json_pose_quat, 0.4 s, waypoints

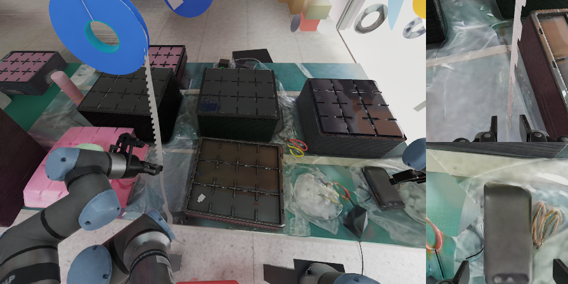R 346 -622 119, 8 1 -100, 12 -99 0, 87. L 322 263 145, 38 -33 -86, -29 -93 22, 27. Camera 66 1 750, 53 9 -84, 9 -99 -4
{"right": {"position": [0.346, -0.622, 0.119], "rotation": [0.003, -0.997, -0.061, -0.041], "gripper": 0.087}, "left": {"position": [0.322, 0.263, 0.145], "rotation": [0.143, 0.958, -0.121, 0.219], "gripper": 0.027}}

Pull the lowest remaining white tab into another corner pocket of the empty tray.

{"right": {"rotation": [0.003, -0.997, -0.061, -0.042], "gripper": 0.088}, "left": {"position": [0.322, 0.262, 0.142], "rotation": [0.145, 0.958, -0.120, 0.218]}}
